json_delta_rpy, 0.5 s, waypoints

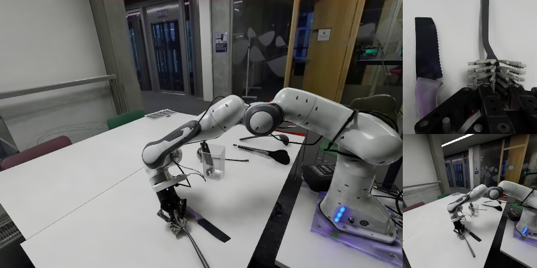R 495 374 21, -71 27 -65, 35 94 0, 18. Camera 90 750 657, 54 -73 -41, -81 -58 -5

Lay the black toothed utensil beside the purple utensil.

{"arm": {"position": {"x": -0.6, "y": -0.4, "z": -0.5}, "rotation": {"roll": -0.1, "pitch": 0.0, "yaw": 0.1}, "grip": 0.67}}
